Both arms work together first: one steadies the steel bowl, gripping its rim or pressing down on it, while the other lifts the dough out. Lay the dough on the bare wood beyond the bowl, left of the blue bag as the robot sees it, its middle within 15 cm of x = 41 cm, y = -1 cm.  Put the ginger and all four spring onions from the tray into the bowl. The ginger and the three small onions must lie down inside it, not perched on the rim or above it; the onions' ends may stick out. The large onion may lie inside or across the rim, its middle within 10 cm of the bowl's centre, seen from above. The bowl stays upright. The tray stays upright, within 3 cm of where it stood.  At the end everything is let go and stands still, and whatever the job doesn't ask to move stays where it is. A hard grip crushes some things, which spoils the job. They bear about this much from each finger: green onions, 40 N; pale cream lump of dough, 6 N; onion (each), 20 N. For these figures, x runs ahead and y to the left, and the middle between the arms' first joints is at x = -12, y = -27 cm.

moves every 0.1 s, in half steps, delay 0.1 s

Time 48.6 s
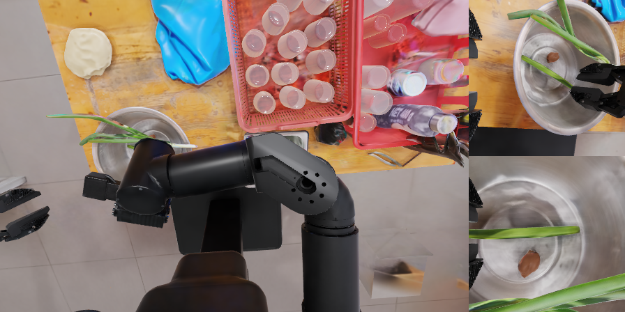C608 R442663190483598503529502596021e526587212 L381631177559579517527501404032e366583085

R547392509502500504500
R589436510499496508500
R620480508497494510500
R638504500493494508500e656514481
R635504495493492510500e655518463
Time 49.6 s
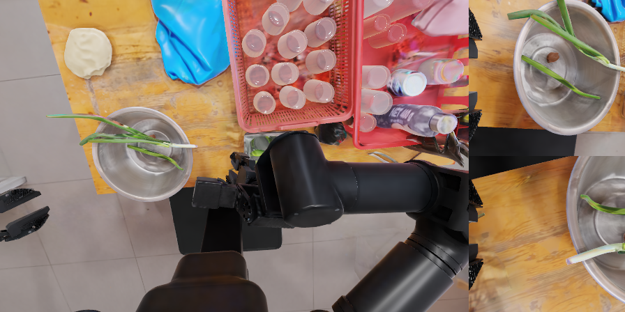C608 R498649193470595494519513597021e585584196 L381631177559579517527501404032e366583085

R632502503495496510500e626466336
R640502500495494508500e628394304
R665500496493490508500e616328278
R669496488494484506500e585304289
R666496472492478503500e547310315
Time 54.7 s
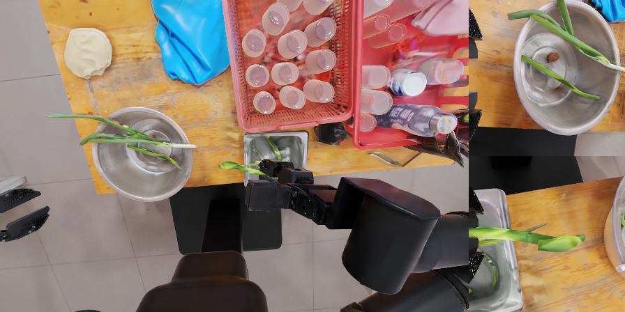C608 R511646189463592486512520597009e598584179 L381631177559579517527501404032e366583085

R316492493503498482500e312430691
R314496495504500476500e285418673
R325506502506502472500e276418635
R351512506506500478500e302440576
R361506502503502488500
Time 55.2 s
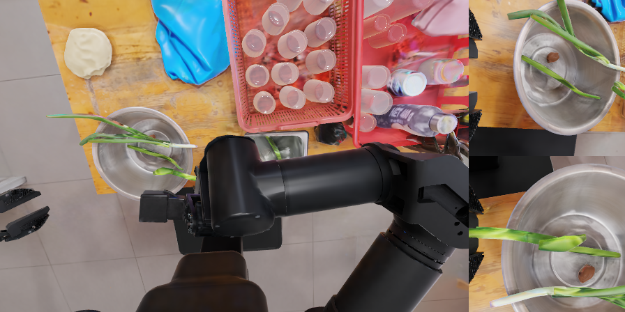C608 R469643186471595486511518598009e559574212 L381631177559579517527501404032e366583085

R368510501503502492500
R374520499503500492500
R414556502503502492500
R452588503500502494500
R486596499
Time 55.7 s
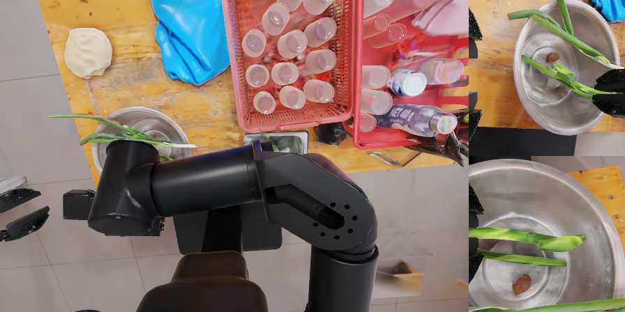C608 R440651186478597488512514598009e524572214 L381631177559579517527501404032e366583085

R498588494
R502568496
R503550492e501564486
R500536494e501552488
R496528494
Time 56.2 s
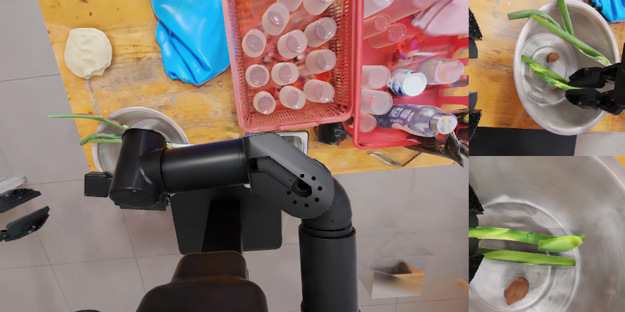C608 R439669186479597488512515598009e522586212 L381631177559579517527501404032e366583085

R498514496
R498504496
hold
hold
hold
R500500498500500500510
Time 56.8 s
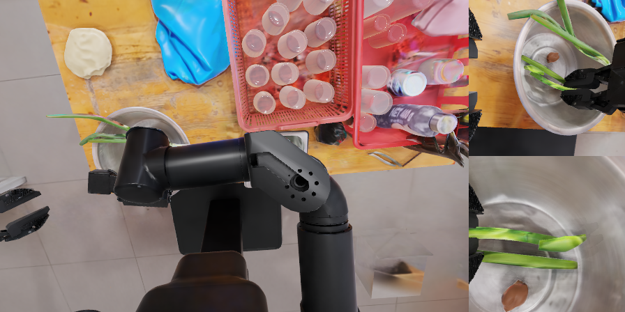C608 R439671186479597487513516598009e522590211 L381631177559579517527501404033e366583085

R500500500500500500510
R502482500500500500508
R504462502
R505436508
R507422513
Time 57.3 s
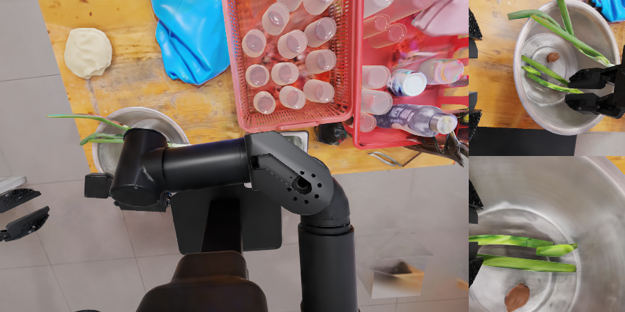C608 R440666185479597486513517598018e523587212 L381631177559579517527501404033e366583085

R521408512
R537398511504502502500
R575436513507504509500
R608478510509506513500
R627502497505506510500
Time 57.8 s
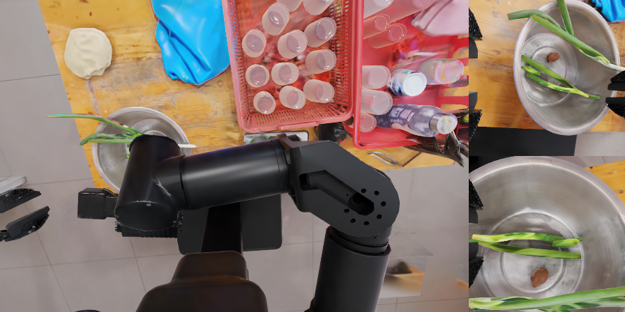C608 R448646187476597489514515598018e533574215 L381631177559579517527501404033e366583085

R623504491505504512500
R623506495505504512500
R623506491503504510500
R623504493505506510500
R623504495505506510500
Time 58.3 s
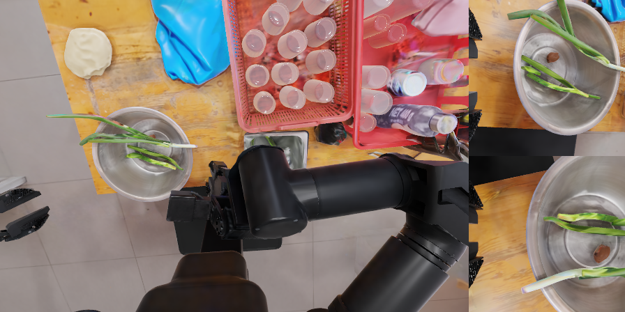C608 R484648188466594497519511598018e577580201 L381631177559579517527501404033e366583085

R621504494505504510500
R621504494505506510500
R611504494505506510500
R605502491505504508500e572372297
R589502484502502506500e532372328
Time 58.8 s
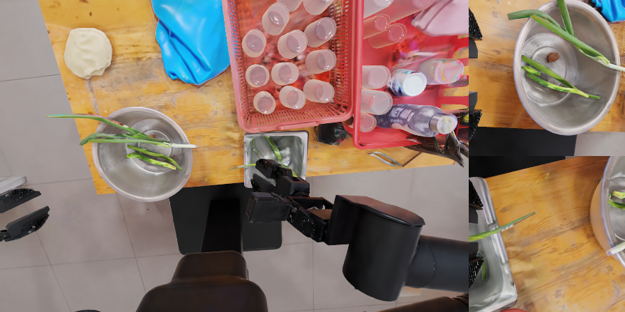C608 R513649190456590504523507597018e609572163 L381631177559579517527501404033e366583085

R572506479498502504500e501392374
R545508483498502504500
R533506488
R516502495
R506502498
